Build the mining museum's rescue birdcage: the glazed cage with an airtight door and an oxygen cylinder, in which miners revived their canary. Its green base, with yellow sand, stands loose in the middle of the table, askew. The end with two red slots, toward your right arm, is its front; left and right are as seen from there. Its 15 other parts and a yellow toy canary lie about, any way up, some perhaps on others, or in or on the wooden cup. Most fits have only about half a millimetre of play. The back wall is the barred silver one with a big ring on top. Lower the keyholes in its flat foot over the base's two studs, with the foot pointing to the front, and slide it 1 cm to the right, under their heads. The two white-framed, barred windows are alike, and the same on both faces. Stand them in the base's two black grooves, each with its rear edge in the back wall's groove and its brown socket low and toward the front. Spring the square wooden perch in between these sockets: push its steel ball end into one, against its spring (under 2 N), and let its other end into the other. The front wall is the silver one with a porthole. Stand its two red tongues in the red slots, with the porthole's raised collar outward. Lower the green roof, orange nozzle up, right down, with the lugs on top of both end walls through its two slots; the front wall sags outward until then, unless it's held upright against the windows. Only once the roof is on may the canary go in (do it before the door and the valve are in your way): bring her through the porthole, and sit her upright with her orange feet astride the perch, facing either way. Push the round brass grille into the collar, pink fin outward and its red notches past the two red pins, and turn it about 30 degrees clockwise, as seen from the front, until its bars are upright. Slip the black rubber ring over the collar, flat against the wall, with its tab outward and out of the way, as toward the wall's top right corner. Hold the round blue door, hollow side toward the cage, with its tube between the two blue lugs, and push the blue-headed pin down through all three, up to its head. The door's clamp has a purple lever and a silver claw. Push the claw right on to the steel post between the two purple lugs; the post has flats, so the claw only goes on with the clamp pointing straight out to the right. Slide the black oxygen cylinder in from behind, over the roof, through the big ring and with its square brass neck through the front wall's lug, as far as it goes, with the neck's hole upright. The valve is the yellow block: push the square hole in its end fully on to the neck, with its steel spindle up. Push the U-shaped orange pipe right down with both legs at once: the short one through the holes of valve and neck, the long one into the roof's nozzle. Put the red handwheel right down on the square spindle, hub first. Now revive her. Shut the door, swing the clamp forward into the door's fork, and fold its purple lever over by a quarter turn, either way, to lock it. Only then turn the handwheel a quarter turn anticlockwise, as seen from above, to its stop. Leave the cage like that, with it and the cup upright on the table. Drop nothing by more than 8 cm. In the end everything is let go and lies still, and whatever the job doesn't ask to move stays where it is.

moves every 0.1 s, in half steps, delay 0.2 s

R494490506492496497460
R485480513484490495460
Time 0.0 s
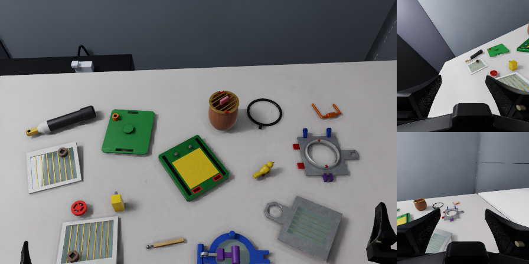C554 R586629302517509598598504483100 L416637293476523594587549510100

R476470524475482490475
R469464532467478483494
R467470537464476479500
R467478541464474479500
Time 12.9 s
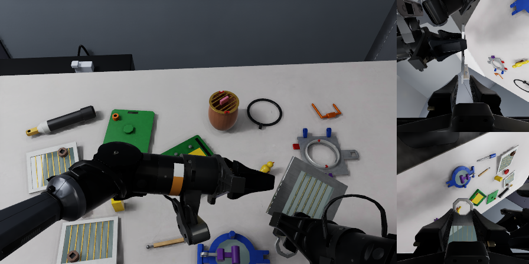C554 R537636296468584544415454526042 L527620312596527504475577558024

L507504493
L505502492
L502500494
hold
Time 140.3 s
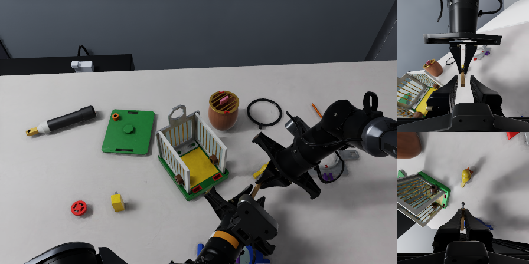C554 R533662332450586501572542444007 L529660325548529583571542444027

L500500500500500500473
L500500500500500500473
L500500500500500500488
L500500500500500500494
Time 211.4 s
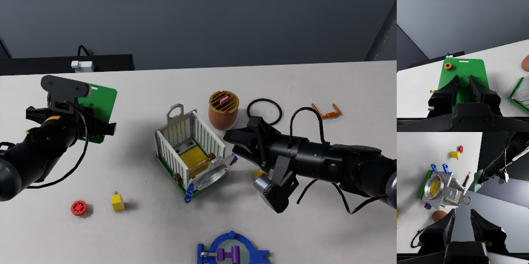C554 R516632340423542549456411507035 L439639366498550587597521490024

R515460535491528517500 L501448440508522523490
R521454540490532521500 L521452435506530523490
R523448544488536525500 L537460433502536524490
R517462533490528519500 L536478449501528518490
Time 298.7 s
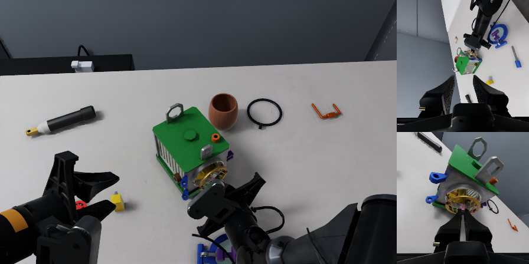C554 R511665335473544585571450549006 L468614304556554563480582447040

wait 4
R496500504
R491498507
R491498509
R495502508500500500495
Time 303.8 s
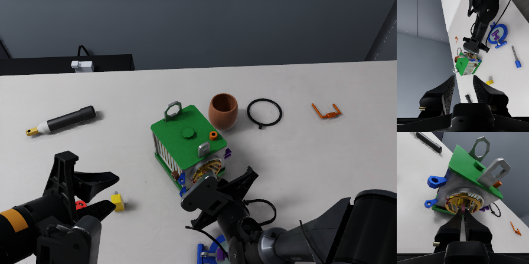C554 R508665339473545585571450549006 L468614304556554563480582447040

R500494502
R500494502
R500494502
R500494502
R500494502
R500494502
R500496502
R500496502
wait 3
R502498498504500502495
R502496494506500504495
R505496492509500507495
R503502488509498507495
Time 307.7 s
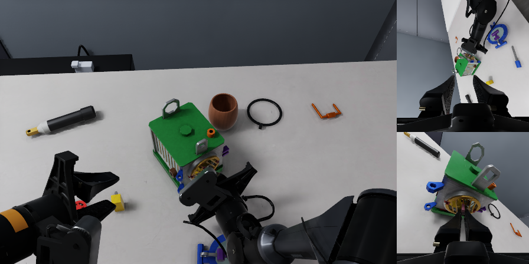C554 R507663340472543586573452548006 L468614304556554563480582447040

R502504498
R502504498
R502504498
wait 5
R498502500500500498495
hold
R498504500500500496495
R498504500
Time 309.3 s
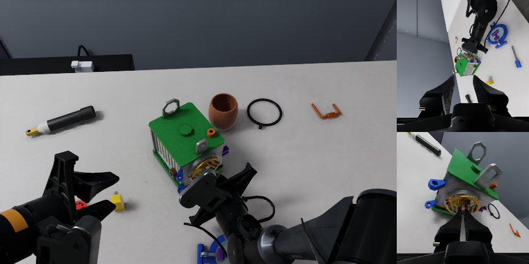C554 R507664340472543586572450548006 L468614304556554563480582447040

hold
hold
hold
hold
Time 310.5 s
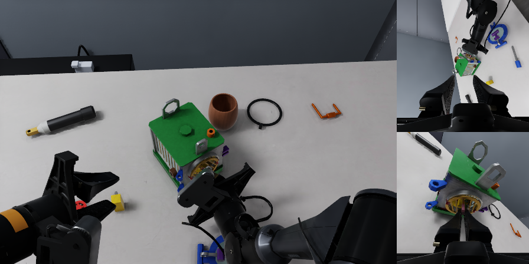C554 R506664340473544586572450549006 L468614304556554563480582447040

R502498506
R500498506
R500498506
R500498506
R502496504
R502496504
R502496504
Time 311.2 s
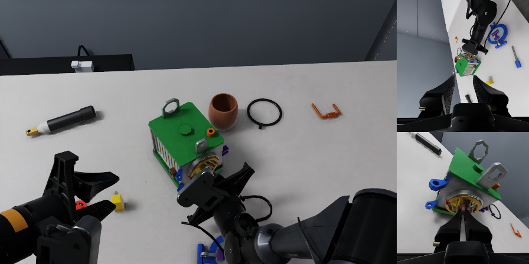C554 R506665340473544585572450549006 L468614304556554563480582447040

R502496504
R502496502
R500496502
R500496502
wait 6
R500496502
R502496502
R500494502
R500494502
R500494502
R500494502
R500494502
R498494500
hold
hold
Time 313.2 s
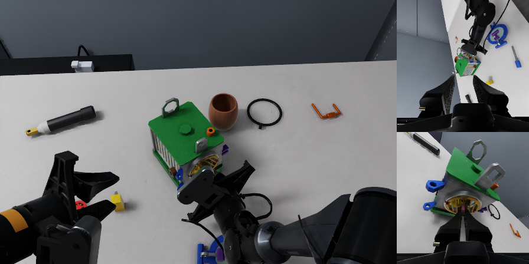C554 R506664341473544586572450548006 L468614304556554563480582447040

hold
hold
hold
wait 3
R498500500
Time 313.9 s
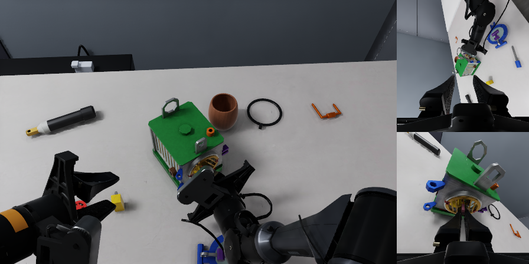C554 R506664341473544586572450548006 L468614304556554563480582447040

hold
R498500502
R498500504
R496500504
R496500506
R493500507
R493500509
R493500509
R495502508
R496504506
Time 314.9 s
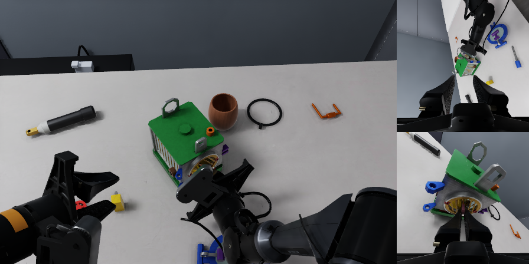C554 R506663342473544586572450548006 L468614304556554563480582447040

R498504504
R498504504
R498506504
R498506504
R498506502
R500504500
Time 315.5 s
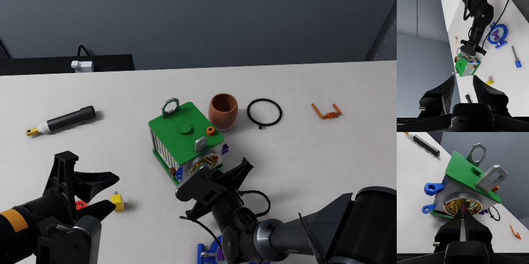C554 R505663342473544586572450548006 L468614304556554563480582447040

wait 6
R500502500498498502495
R498502500496498506495
R498502500493498511495
R498502500491500515495
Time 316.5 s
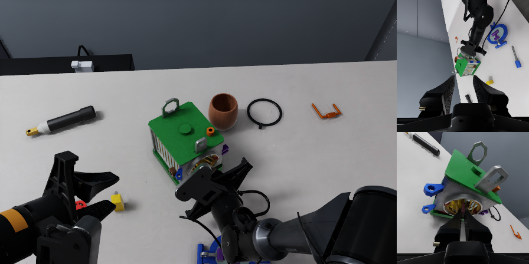C554 R505664343473544586572450549006 L468614304556554563480582447040

R496500500488500521495
R496498498484500525495
R498498496480500530495
R498498496477498534495
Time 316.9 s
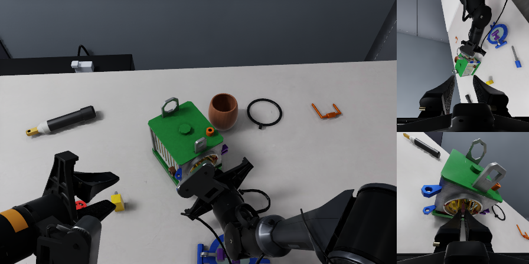C554 R505664343469546584575458551006 L468614304556554563480582447040

R496498494475498538495
R496498494473498540495
R498498494475498538495
R499498492477498534495
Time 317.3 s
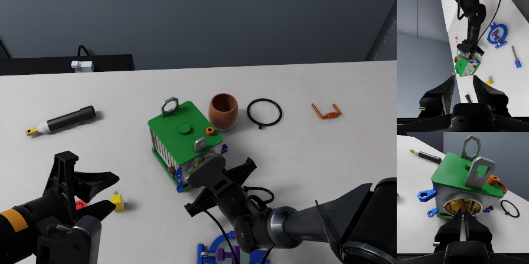C554 R504665343461549578581479555006 L468614304556554563480582447040

R498498494486500521495
R500498494491500509495
R500498494
R502498494
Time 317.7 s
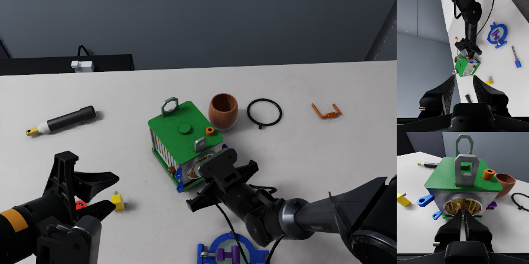C554 R504665342453550572583498555006 L468614304556554563480582447040

R502498494
R502498494
R502500496
R500498496
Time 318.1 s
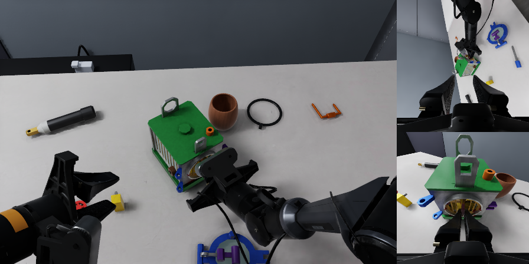C554 R504665342452551572583499556006 L468614304556554563480582447040

R500498498
hold
hold
hold
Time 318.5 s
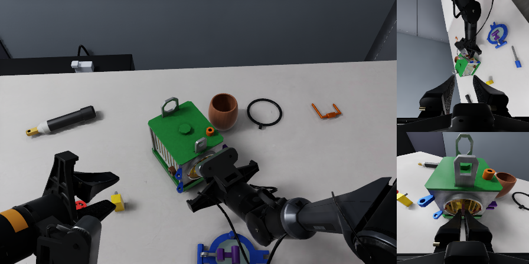C554 R504665342452551572583499556006 L468614304556554563480582447040

R500500498502500502514
R500500500502500502510
R500500500500500500506
R502510496
R502512496
R502512496
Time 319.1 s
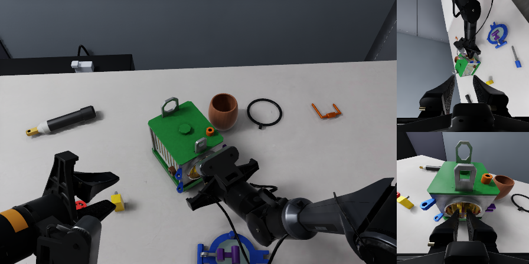C554 R503663342451549573583500556016 L468614304556554563480582447040

R509506487
R514498479
R529488464496500496500
R540480455497500492500
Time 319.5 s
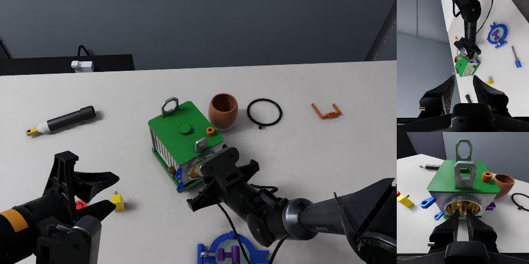C554 R504663341452550572583500556016 L468614304556554563480582447040

R558500473489502481500
R573520494484504471500
R558524505486504475500
R563522513484502473500
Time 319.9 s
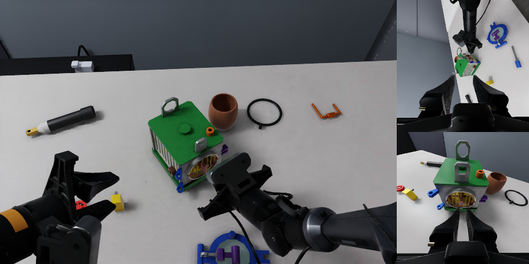C554 R511661336455555570583497556016 L468614304556554563480582447040

R570514524482500469500
R556508523486500475500
R553480540484490477500
R556456557482482478500
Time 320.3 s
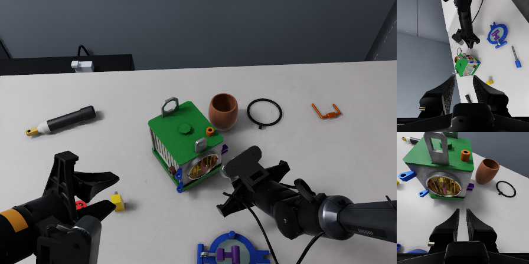C554 R522665338465568565582488556016 L468614304556554563480582447040

R553442568483476481500
R532450555491474487500
R521442560492466495500
R517448568492466501500
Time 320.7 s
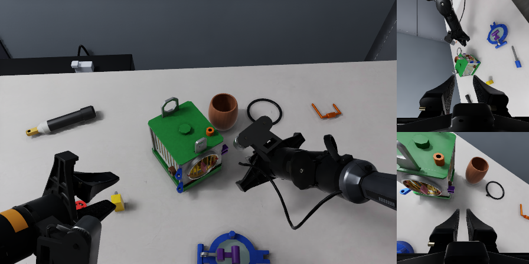C554 R531658348469577556576485563016 L468614304556554563480582447040

R518458576492462501500
R515476563494466502500
R515500561492464503500
R519514566492462505500
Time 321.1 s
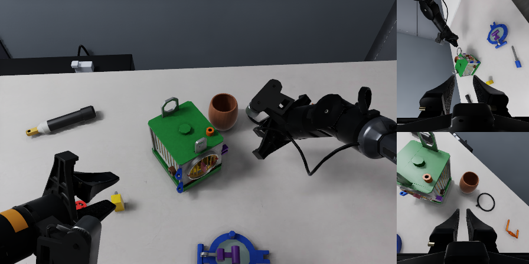C554 R534649360460578548563486576016 L468614304556554563480582447040

R517520558492468505500
R518536548491470507500
R517546539491474509500
R517550535491476509500
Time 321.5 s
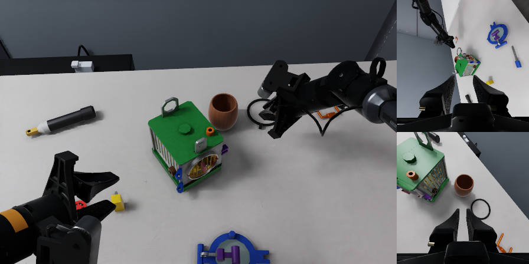C554 R538650371451579537549489587016 L468614304556554563480582447040

R514544529491480509500
R507528519493486507500
R503524510496488506500
R501522508496490506500
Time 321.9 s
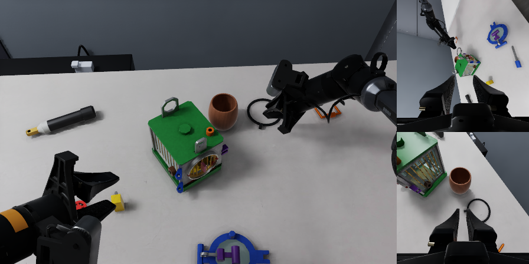C554 R542657377445578528539494592016 L468614304556554563480582447040

R503522508496492506500
R504522506495492508500
R504520506495494508500
R502518506498494506500
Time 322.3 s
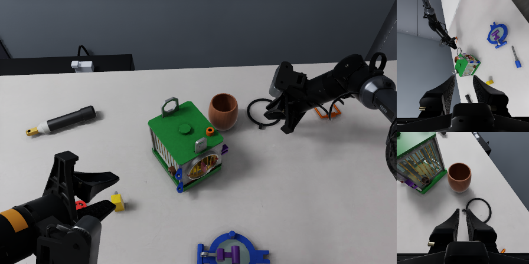C554 R543661379443578524535496594016 L468614304556554563480582447040

R502518506498494506500
R500516506498494506500
R500510504498496506500
R498506500498496506500
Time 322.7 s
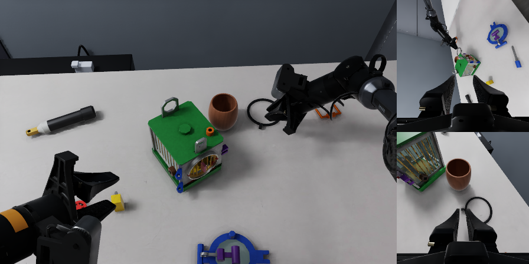C554 R544664380441578522532498595016 L468614304556554563480582447040

R496502500
R496502500
R496502500
R496502500
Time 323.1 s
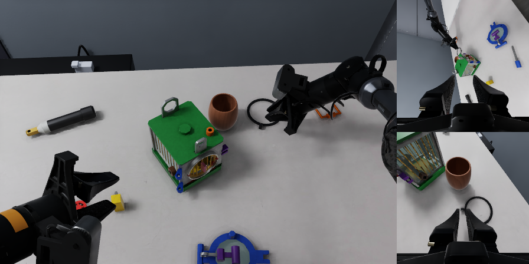C554 R544664380440577521531498595016 L468614304556554563480582447040

hold
hold
hold
hold
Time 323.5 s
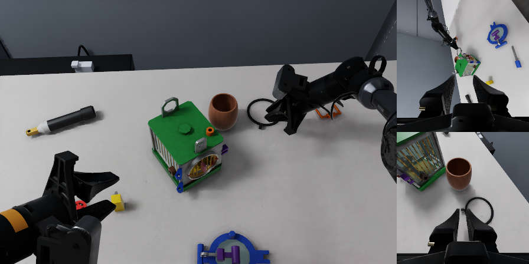C554 R544665380439577520531499595016 L468614304556554563480582447040

hold
R496512502500502500510
R492522503500502500510
R486534505500504500505
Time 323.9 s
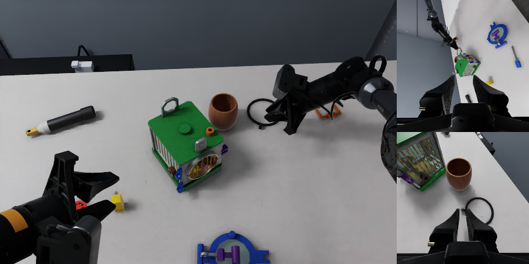C554 R544665380438576520530500595018 L468614304556554563480582447040

R483538507
R482538505
R486528503
R488524501
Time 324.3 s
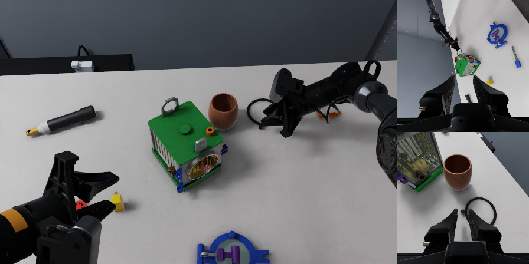C554 R542669381438576521532500595025 L468614304556554563480582447040

R488522501
R488522501
R488522501
R490520501
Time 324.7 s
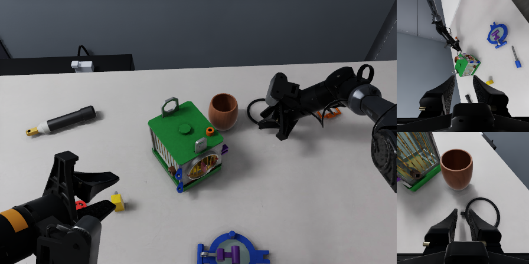C554 R541672382438576521532500595025 L468614304556554563480582447040

R492518501
R494512502
R494508500
R494504500
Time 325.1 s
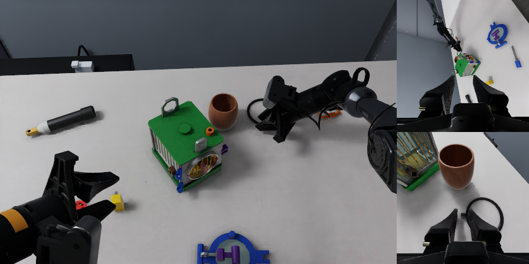C554 R540674382438576520532500595025 L468614304556554563480582447040

R494504502
R494504500
R494504500
R496504500
hold
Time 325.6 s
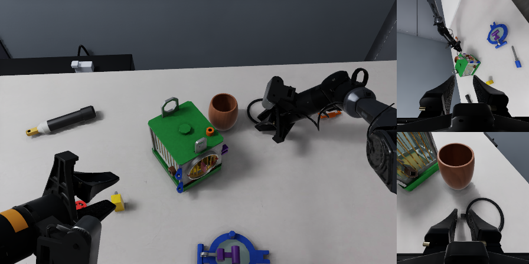C554 R540675382438576521532500595025 L468614304556554563480582447040

hold
hold
hold
R500500498500500500475
R500500500500500500475
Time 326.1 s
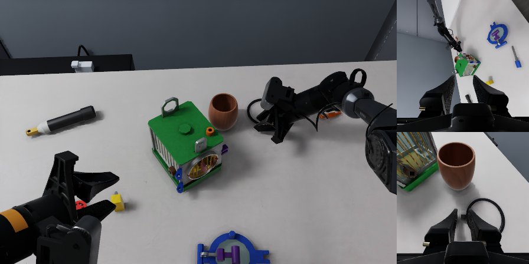C554 R539675382439576521532500595025 L468614304556554563480582447040

R500500500500500500489
R500498500500500500493
R500498500500500500493
R500500500500500500493
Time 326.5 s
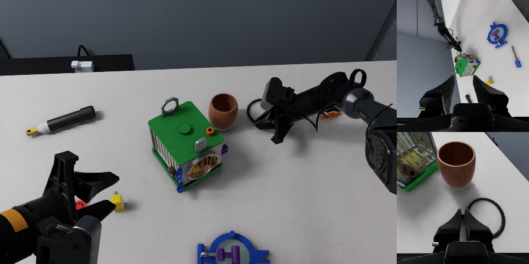C554 R539675382439576521532500595008 L468614304556554563480582447040

R500488500
R500478500
R496458494498506504493
R493438487496512504493
R486430471489524507493
R481434460485534511493
R480442452483540513493
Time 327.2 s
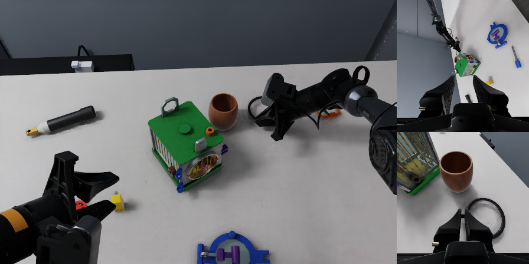C554 R539670381439576523537502593008 L468614304556554563480582447040

R478446452483544515493
R478448452483546515493
R476450450483546515493
R476452448483546515493
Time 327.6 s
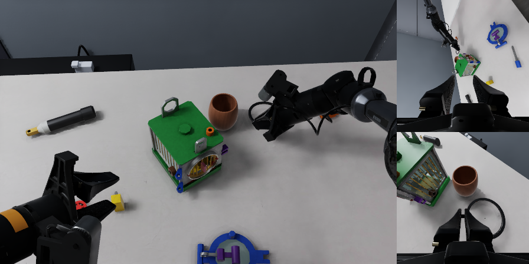C554 R535662371440575527555514583008 L468614304556554563480582447040

R478454446485546517493
R478458446485546517493
R478462446484546519493
R478464446486546519493
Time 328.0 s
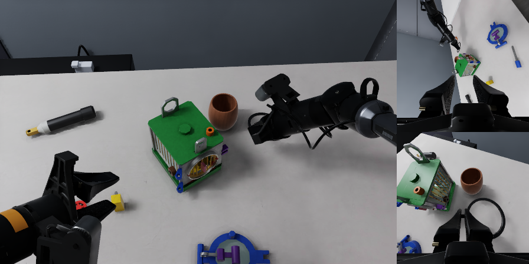C554 R531656362442574534572526564008 L468614304556554563480582447040

R478466446486546519493
R480468448486544521493
R480468450486544523493
R480470454486544523493
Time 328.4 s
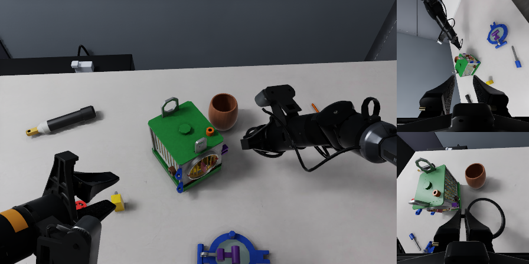C554 R527651351445573542582538542008 L468614304556554563480582447040

R477472456488544525493
R479472460488544527493
R479474464490544527493
R478474470490542527493
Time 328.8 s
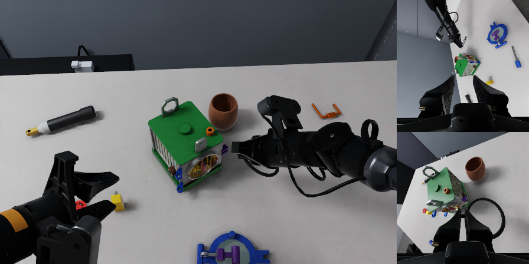C554 R522647342447570548584551518008 L468614304556554563480582447040

R478476476490542529493
R479478480489542531493
R479478482489542531493
R481480486489540531493
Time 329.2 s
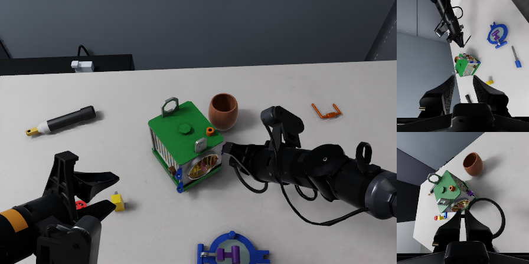C554 R518645337450566555578563496008 L468614304556554563480582447040

R481480490489540531493
R483482493489540531493
R482484495491540531493
R486488497491538533493
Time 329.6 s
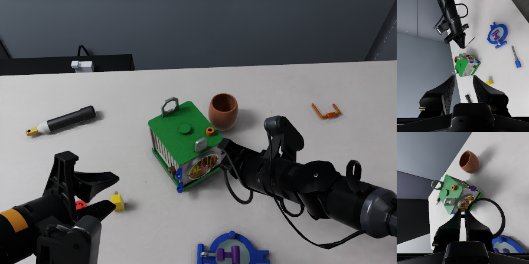C554 R514643334452563562563573475008 L468614304556554563480582447040

R486490501493538534493
R488492503493536534493
R488496505494536530493
R492504505494536528493
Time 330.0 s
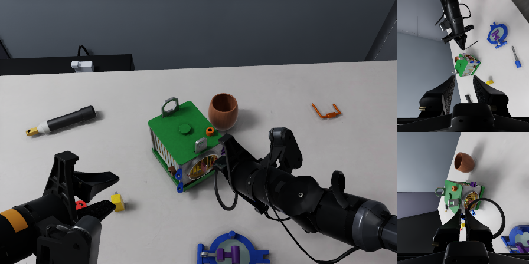C554 R511641333456558568541581457008 L468614304556554563480582447040

R495508508492538527493
R499512510492540529493
R501514510494540530493
R503514510495540532493
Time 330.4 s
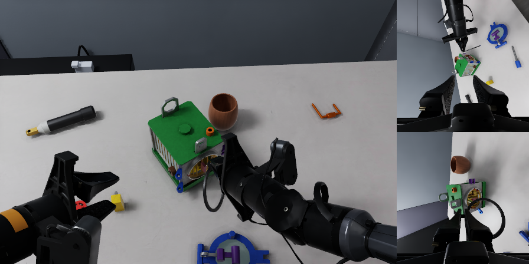C554 R509642333461555574518583448008 L468614304556554563480582447040

R507514511495540532493
R511516509496540530493
R513518509498540528493
R519520510500542528493
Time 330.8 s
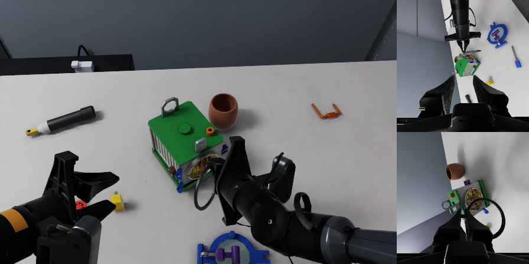C554 R509644334469552580491582444008 L468614304556554563480582447040

R523522510502542528493
R527522510504542528493
R531522509504542528493
R535520509506542529493
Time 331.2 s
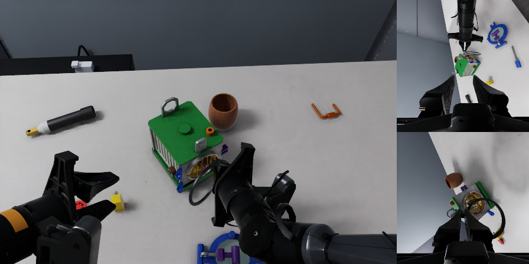C554 R511647335480548585466578448008 L468614304556554563480582447040

R540520507508542527493
R527518516508532521493
R512516521507522515493
R502512524505514508493
